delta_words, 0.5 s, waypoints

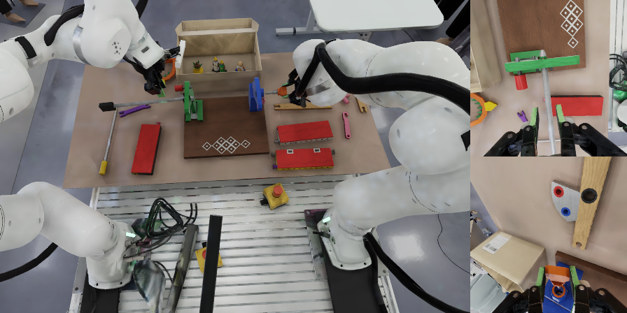R 184 841 673, -46 79 40, 5 47 -88, 39. L -243 712 578, 12 99 0, 6 -1 -100, 26. Camera 939, -1 90 43, 100 1 0

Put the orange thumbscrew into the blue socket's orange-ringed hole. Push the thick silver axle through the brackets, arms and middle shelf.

R right 0 tipaway 0 close 39 L left 198 up 21 near 13 tipaway 2 tipright 31 open 5
